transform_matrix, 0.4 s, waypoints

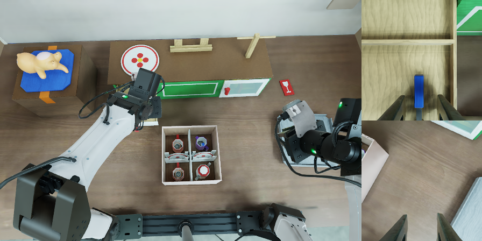R 228 -255 230, 45 23 -86, 45 -89 -1, 23. L 369 128 122, 42 1 -91, 2 -100 0, 27. Camera 68 28 791, 35 -1 -94, -3 -100 0
right matrix: 0.773 0.447 0.451 0.228 0.382 -0.895 0.231 -0.255 0.507 -0.006 -0.862 0.230; gripper: 0.023
left matrix: 0.907 0.025 0.421 0.369 0.023 -1.000 0.008 0.128 0.421 0.003 -0.907 0.122; gripper: 0.027

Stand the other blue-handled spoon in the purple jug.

left matrix: 0.907 0.022 0.421 0.369 0.021 -1.000 0.009 0.128 0.421 0.001 -0.907 0.122; gripper: 0.022
